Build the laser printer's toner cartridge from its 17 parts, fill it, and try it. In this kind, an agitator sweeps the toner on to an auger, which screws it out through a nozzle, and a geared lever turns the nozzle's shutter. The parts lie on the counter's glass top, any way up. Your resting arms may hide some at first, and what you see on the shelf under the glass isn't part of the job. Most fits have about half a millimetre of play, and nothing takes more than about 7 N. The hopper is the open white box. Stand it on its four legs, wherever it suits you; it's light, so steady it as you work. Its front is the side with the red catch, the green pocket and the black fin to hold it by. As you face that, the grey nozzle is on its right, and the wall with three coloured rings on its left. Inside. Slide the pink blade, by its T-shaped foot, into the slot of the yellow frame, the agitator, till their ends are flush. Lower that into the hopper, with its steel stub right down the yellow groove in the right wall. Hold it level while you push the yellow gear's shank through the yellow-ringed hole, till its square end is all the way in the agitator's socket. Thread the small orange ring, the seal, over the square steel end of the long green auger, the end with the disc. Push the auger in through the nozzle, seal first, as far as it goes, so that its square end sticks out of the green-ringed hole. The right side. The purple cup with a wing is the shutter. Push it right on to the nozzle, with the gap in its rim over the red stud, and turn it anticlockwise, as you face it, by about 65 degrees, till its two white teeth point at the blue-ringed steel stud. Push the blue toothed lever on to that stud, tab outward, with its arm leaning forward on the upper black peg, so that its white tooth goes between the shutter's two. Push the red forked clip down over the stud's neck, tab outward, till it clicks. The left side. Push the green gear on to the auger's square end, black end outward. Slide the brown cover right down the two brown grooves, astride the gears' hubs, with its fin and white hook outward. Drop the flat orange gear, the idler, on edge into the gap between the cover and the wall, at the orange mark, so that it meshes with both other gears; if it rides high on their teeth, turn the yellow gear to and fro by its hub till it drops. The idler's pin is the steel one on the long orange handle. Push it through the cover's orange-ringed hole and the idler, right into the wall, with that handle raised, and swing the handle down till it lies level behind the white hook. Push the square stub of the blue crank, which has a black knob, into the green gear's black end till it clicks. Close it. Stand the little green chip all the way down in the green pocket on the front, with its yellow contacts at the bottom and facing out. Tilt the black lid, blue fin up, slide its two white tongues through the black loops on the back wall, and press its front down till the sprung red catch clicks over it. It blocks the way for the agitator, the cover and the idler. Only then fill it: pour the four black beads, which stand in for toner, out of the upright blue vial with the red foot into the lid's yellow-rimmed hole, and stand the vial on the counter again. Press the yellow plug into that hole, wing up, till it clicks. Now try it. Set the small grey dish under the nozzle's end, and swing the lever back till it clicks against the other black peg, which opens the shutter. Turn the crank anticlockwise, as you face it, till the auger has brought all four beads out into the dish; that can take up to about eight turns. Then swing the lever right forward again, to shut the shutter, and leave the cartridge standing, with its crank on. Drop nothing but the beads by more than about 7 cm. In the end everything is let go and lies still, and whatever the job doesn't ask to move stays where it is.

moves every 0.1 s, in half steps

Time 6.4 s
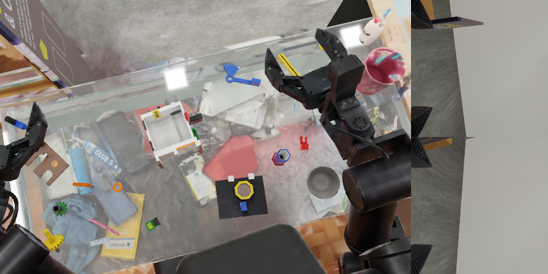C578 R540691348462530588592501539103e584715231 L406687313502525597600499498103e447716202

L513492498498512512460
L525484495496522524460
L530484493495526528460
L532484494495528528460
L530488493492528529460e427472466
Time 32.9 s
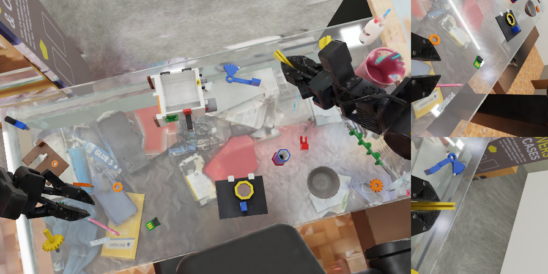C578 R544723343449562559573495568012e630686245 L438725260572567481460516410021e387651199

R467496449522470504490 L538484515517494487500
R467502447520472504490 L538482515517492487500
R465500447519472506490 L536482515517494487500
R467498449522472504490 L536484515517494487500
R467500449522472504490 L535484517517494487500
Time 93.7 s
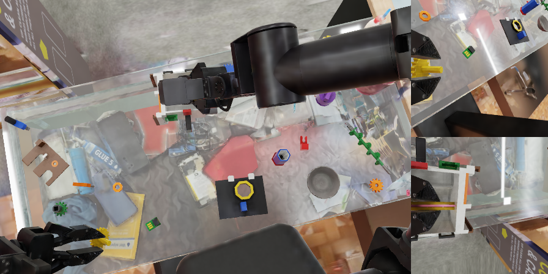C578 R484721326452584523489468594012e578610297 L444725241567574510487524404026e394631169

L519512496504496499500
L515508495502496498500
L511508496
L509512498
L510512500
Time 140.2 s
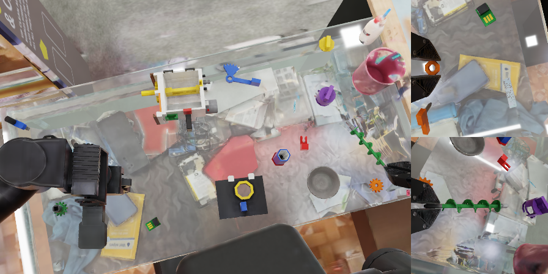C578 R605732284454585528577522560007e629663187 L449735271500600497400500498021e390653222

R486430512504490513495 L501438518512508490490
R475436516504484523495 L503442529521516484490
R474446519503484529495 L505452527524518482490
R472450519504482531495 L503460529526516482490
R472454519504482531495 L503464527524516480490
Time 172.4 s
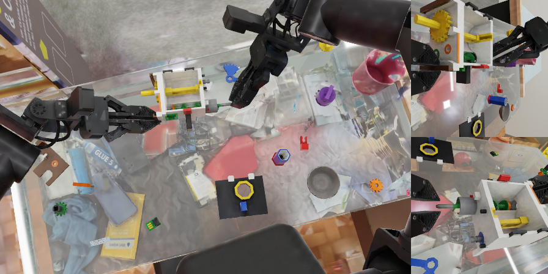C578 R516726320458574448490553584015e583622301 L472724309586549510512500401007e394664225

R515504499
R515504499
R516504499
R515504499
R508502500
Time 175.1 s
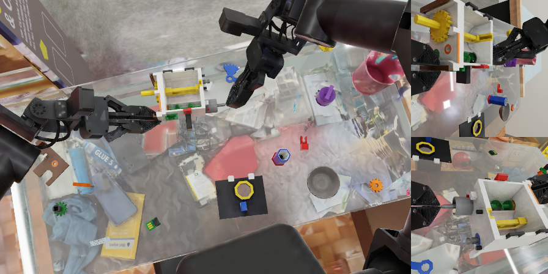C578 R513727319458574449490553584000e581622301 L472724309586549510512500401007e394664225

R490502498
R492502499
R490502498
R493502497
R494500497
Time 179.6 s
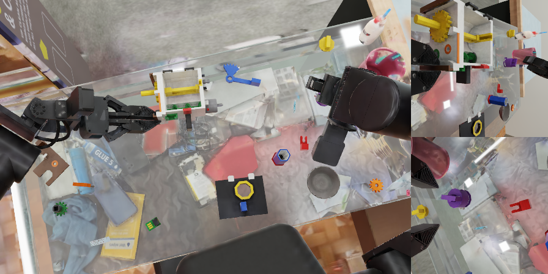C578 R567716328510591541404498528054e601587272 L472724309586549510512500401007e394664225

R519528497507490495500
R519528496505492495500
R515522497505494497500
R515518497503496496500
R513518496503496496500
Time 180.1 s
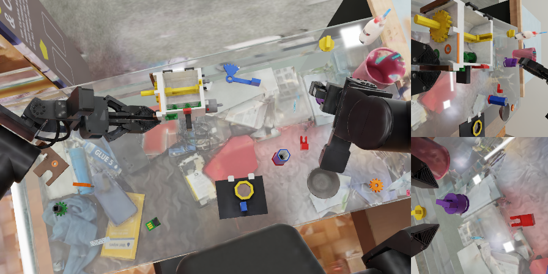C578 R570721328509588546402499521054e599588275 L472724309586549510512500401007e394664225

R511516498504496499500
R511516496502496498500
R513514496503496496500
R509508498
R505506495
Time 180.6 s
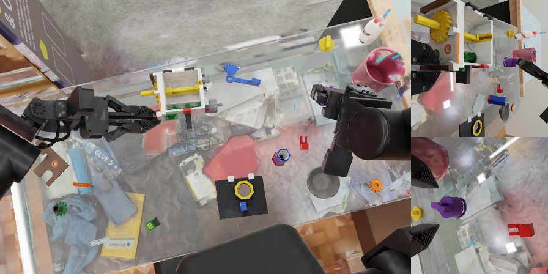C578 R571723328509587549402500518054e597590278 L472724309586549510512500401007e394664225

R504502501
hold
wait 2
R500518498500498502500
R496534497
R499536494
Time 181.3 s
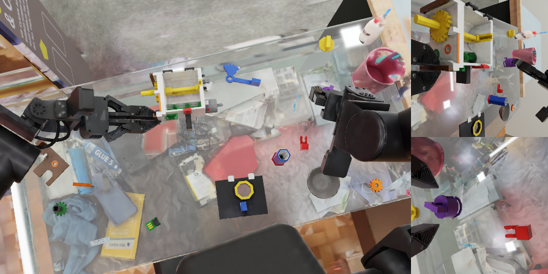C578 R571727328508587549402500517054e597593281 L472724309586549510512500401007e394664225

R498530500
R501522506
R502518509
R501510504
R499510504
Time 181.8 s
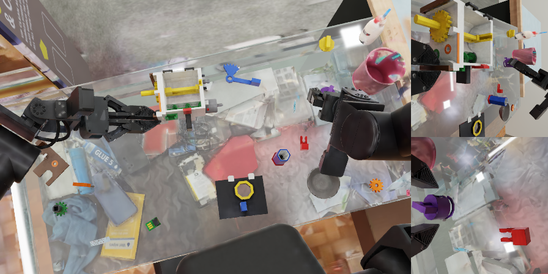C578 R571732329508587548402500517054e596597285 L472724309586549510512500401007e394664225

R499510508
R500512508
R500514508
R501510504
R500504502
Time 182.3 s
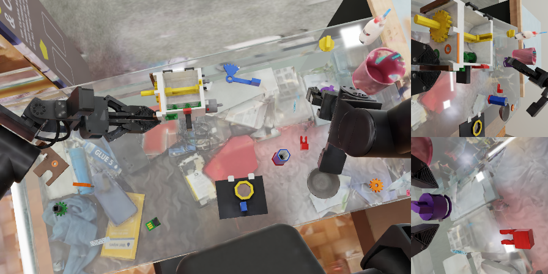C578 R572734330508587548402500517054e596599287 L472724309586549510512500401007e394664225

hold
hold
hold
R500500502500500502460
R500500502500500500460
R502498500500500500460
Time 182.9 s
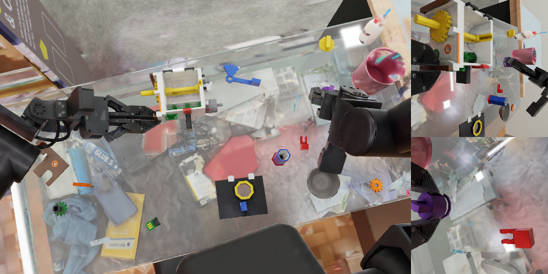C578 R571735330508587548401499517039e596599287 L472724309586549510512500401007e394664225

R500498500500500500463
R502498500500500500463
R502498502500500500463
hold
hold
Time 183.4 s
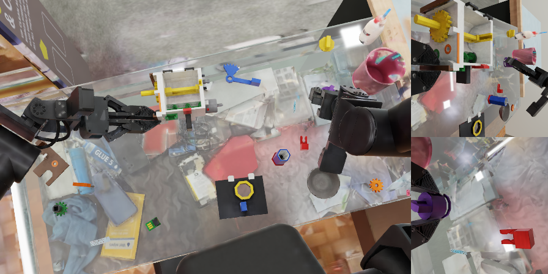C578 R572735330508587548401499517039e596599286 L472724309586549510512500401007e394664225

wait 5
R498470500
R496440499498502502490
R482444501489512506490
R471464501480522508490
R460476507477524512490
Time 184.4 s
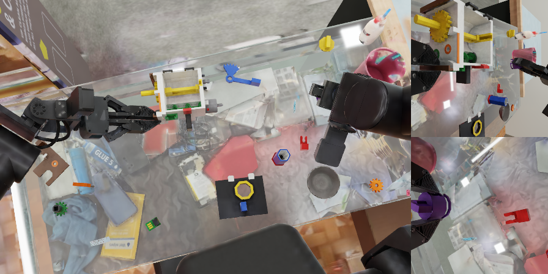C578 R569726328509593535404499529039e600593279 L472724309586549510512500401007e394664225

R460484507477524512490
R463488503475524512490
R466492498475524512490
R465494500475524512490
R466496498473524511490
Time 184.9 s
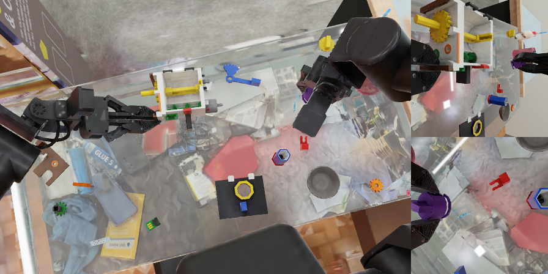C578 R560723327505599510414499551039e602597281 L472724309586549510512500401007e394664225

R468496498474524509490
R468496496474524509490
R467498494473524511490
R469498494473524511490
R471500494474524509490
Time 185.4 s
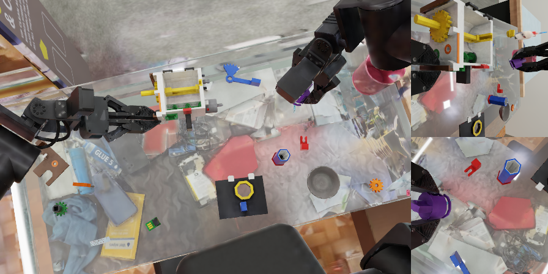C578 R552721325495599486428506569039e602604287 L472724309586549510512500401007e394664225

R468502496474524509490
R469504494474524509490
R469504492474524509490e502540521
R469504492474524509490e503542519
R469506492473526511490
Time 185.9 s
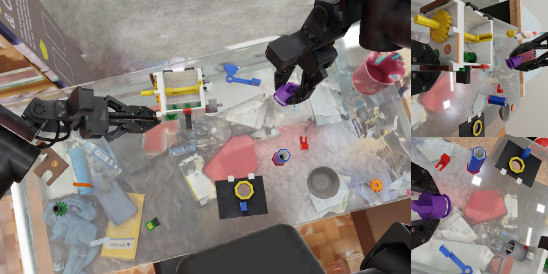C578 R543721324480592466444518581039e601613292 L472724309586549510512500401007e394664225

R469506492471526511490
R471508492472524509490
R471510492474524509490
R469510490472524509490
R471510490472524509490
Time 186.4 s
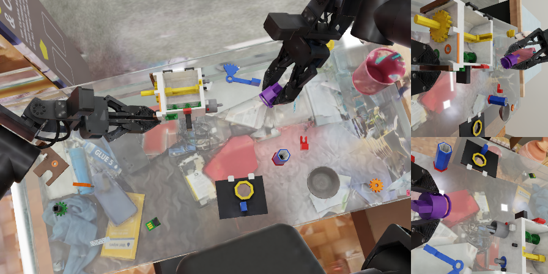C578 R535721322461578451461535585039e600622296 L472724309586549510512500401007e394664225

R471512492472524509490
R469512490472524509490
R469514490472524509490
R470514488472524509490
R469516490472524509490
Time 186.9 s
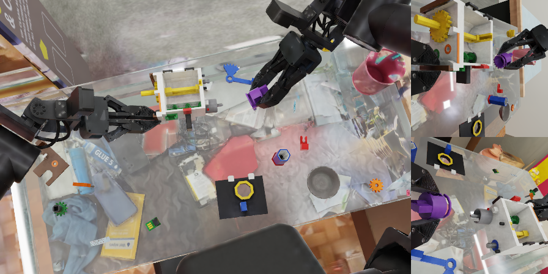C578 R527723321442560445477553582039e599631298 L472724309586549510512500401007e394664225

R469514490472524509490
R470514488472524509490
R470512488472524509490
R472514489471524511490
R471514490473524511490
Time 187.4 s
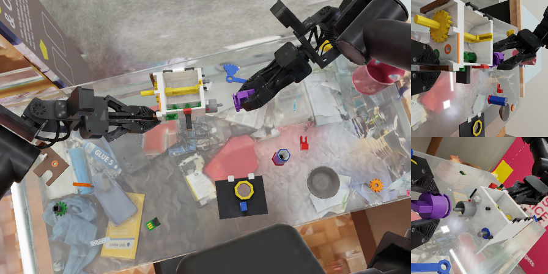C578 R519725319425541448489570571039e599639299 L472724309586549510512500401007e394664225

R474514489476522508490
R481510492483514505490
R485504491491504502490
R485502493496502501490
R481500494
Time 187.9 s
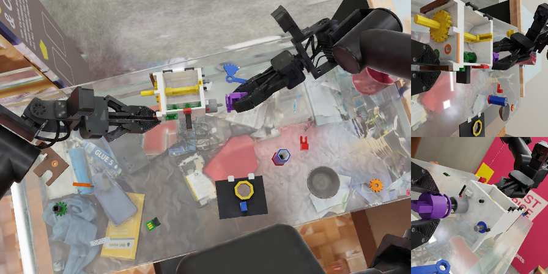C578 R514726319419533452493576564039e599644299 L472724309586549510512500401007e394664225

R483502491
R481502490496500501490
R481502492
R489502494
R495502495
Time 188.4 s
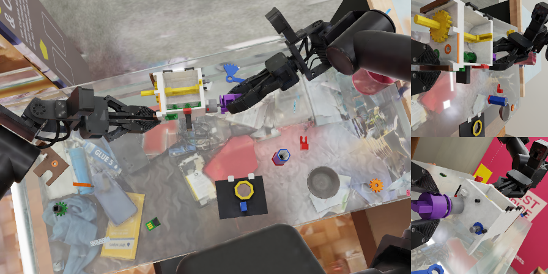C578 R511726318419532452493577563039e597644300 L472724309586549510512500401007e394664225

R497502495
R497500495
R497500495
R497500495
R499500496
R499500496
R499500496
R499500496
R499500496
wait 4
R494502499
R488502498
R488502498
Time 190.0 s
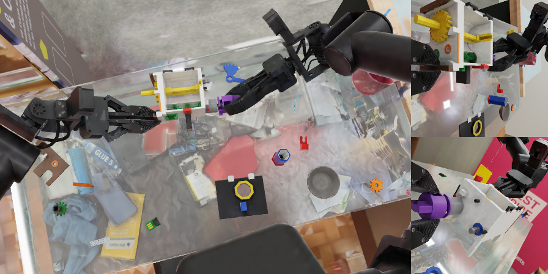C578 R510727317419532451493578563039e597645300 L472724309586549510512500401007e394664225

R492500499
hold
hold
R498502502
R498502500
R498500500
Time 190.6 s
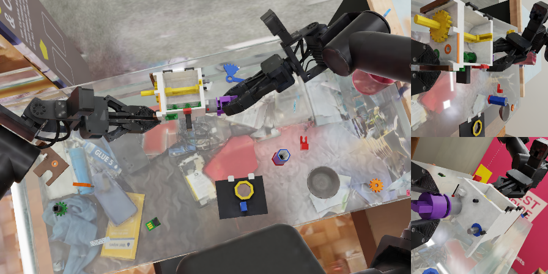C578 R509727317419532451493578563039e596645300 L472724309586549510512500401007e394664225

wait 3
R498498500
R498498502
hold
R496500501
R494500499
hold
hold
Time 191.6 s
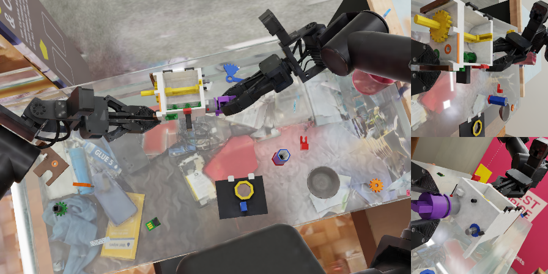C578 R508727317419532451493577563039e596645300 L472724309586549510512500401007e394664225

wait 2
R492500500
R484500499
R488500498
R490500500
R488500500
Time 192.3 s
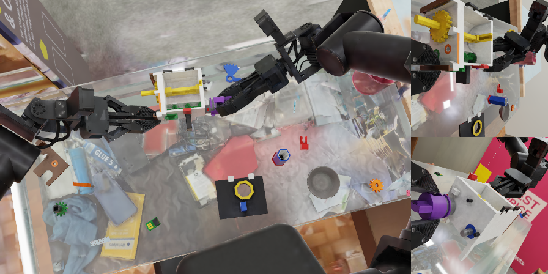C578 R505727317419532451493578563039e594645301 L472724309586549510512500401007e394664225

R488500500
R488500500
R488500500
R488500500
R494500501
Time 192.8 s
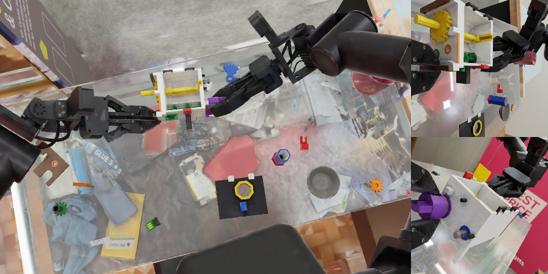C578 R502727316419532451493578563039e593645301 L472724309586549510512500401007e394664225

hold
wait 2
R498500502516500503490
R500500502534500504490
R502500500540502504490
R502500500538502503490
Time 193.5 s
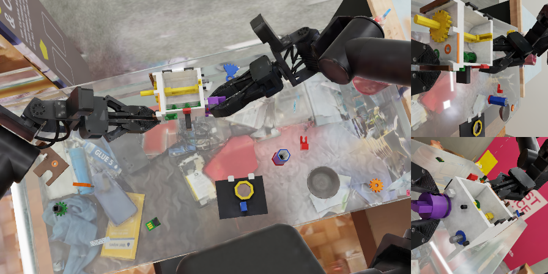C578 R502727317418540460491561579039e599642299 L472724309586549510512500401007e393664225

R502500500538500505490
R500500500538500505490
R502500500538500505490
R502500500538500505490
R502500498538500505490
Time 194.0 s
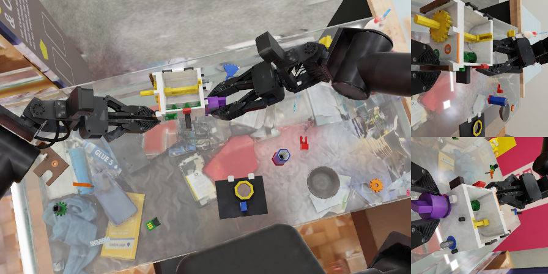C578 R502727318416548476489528595039e607640295 L472724309586549510512500401007e393664225

R502500498538502505490
R502498498538502505490
R502498498538500503490
R502498498536500503490
R502498500536500505490e523508484
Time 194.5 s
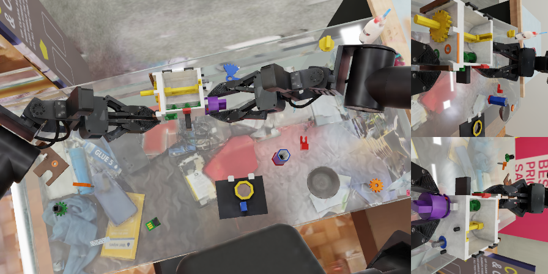C578 R502727319414550494489492599039e612639292 L472724309586549510512500401007e393664225

R500500498538500505490e521512486
R500498498537500507490
R500500498520500504490
R503500496
R503500496
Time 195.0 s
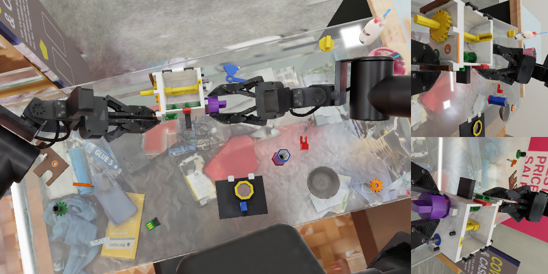C578 R502727319412548504489472595039e615640290 L472724309586549510512500401007e394664225

R501500496
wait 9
R501500496500498500514
R501500496500498500510
R501500496500500500508
hold
hold
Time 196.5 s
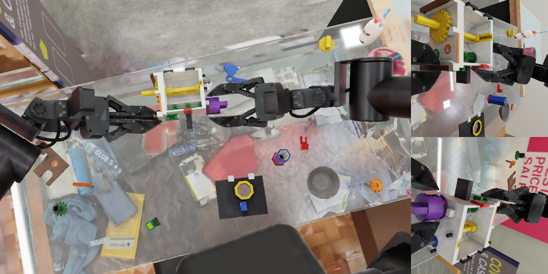C578 R501727318412548504489472595047e616640290 L473724309586549510511500401007e394664225

R506502503
R506502503
R504500503
R504500503
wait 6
R524486501
R549472499
R561466514494506497500
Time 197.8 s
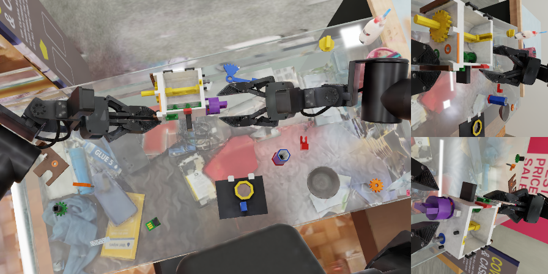C578 R508724318413549504489473596047e621639285 L473724309586549510512500401007e394664225

R561466524489512492500
R545470523493512495500
R541474528489514492500
R553482534482520486500
R539480532489516492500
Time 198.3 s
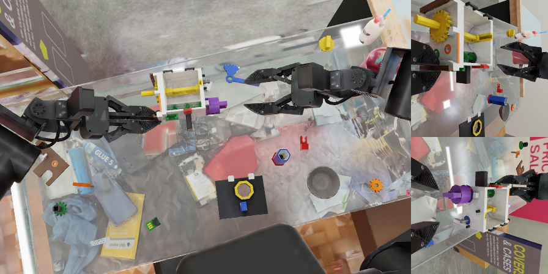C578 R522720325419558508500486599047e630635276 L473724309586549510512500401007e394664225

R537498529489514492500
R545520531486516489500
R543522533488516490500
R534524525489512492500
R527522519491510492500
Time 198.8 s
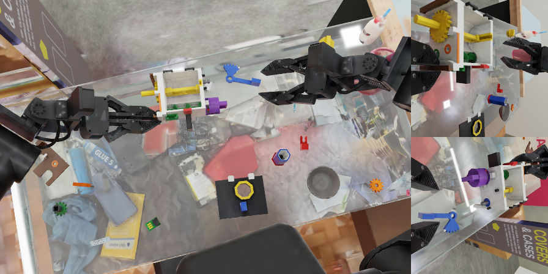C578 R532724332425565511512496599047e631634274 L473724309586549510512500401007e394664225

R522524512493508493500
R517520509495506495500
R515516509494504497500
R511514506496504497500
R509514506496504497500
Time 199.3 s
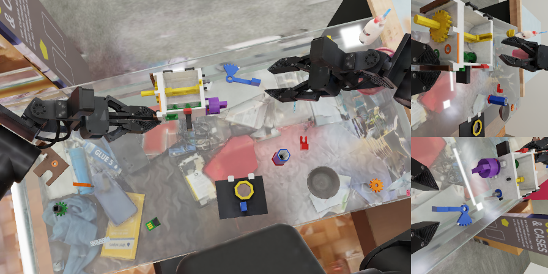C578 R536728334428568512517500599047e630634275 L473724309586549510512500401007e394664225

R509514504496504497500
R511514504496502497500
R509512504496502497500
R504508503
R500504500
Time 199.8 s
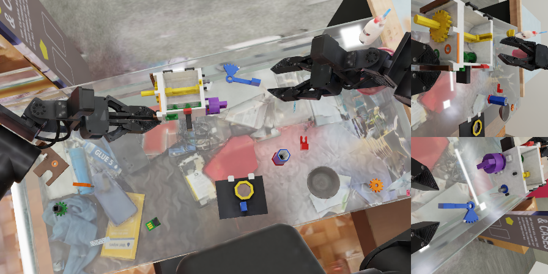C578 R538730335429570512518502598047e630634276 L473724309586549510512500401007e394664225

hold
hold
hold
R481502503500500500478
R468504506500500500478
R467504504500498500484
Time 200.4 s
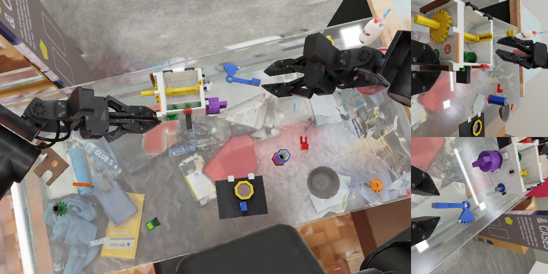C578 R534730336429570512519502598029e627633279 L473724309586549510512500401007e394664225

R477510502500500498494
R482514501
R486514499
R492508500
R492506500
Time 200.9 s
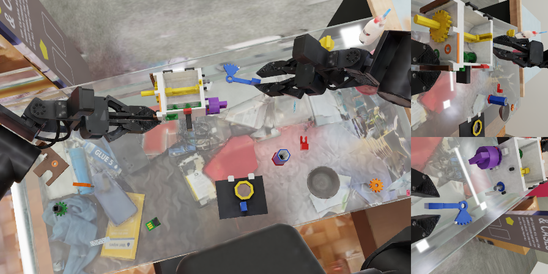C578 R530733336430570512519501598026e624633282 L473724309586549510512500401007e394664225

R489508502
R490510500
R490512500
R492508500
R496502499
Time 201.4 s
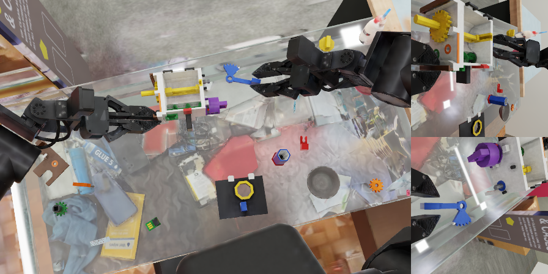C578 R528735337430571512519502598026e622634284 L473724309586549510512500401007e394664225

hold
hold
hold
R498498502500500502475
R498498502500500502475
R500502500500500500484
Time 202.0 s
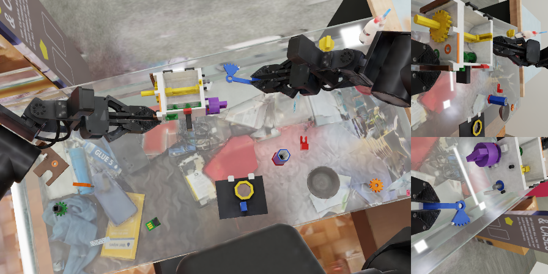C578 R528735337430570512519502598010e622634285 L473724309586549510512500401007e394664225

R500502498500500500492
R500502498500498500492
R500502498500498500492
hold
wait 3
R502472500
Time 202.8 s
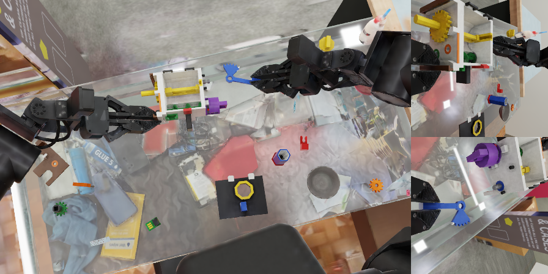C578 R528734337430570512518502598010e622633284 L473724309586549510512500401007e394664225

R504440501
R518426524517498495492
R533434541532494490492
R542444545535494488492
R542450545535494488492
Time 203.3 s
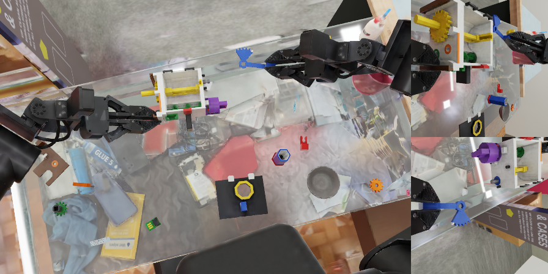C578 R536721343436573523512481597010e629629276 L473724309586549510512500401007e394664225

R543452543537494489492
R543452543537494489492
R537454540534492490492
R530458536534492490492
R523462531534492490492
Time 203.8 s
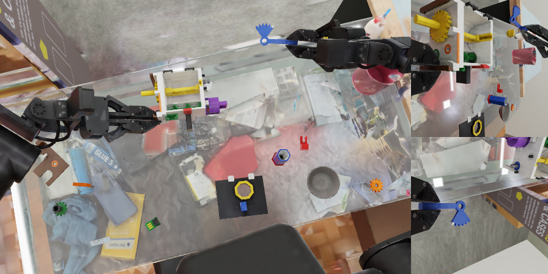C578 R547712354442570542501449586010e636632267 L473724309586549510512500401007e394664225

R519462528535490488492
R513464527535490488492
R510466524532490490492
R506468520532488490492
R503468517534486490492
